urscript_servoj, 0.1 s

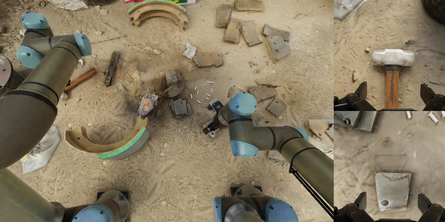R joints 88 -93 139 -136 -90 -210, 348 -179 53, 0 0 -100, 49 -87 0, 85. L joints 97 -56 83 -107 -76 56, 610 579 84, -19 22 -96, 76 65 0, 87. Camera 182 69 817, 31 -2 -95, -3 -100 1
servoj([1.5395, -1.6258, 2.4302, -2.3751, -1.5659, -3.6739]) # right
rq_move(8) # right
servoj([1.6891, -0.9851, 1.4414, -1.8630, -1.3334, 0.9843]) # left
rq_move(1) # left

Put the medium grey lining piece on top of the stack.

servoj([1.5283, -1.5980, 2.4569, -2.4277, -1.5667, -3.6852]) # right
rq_move(9) # right
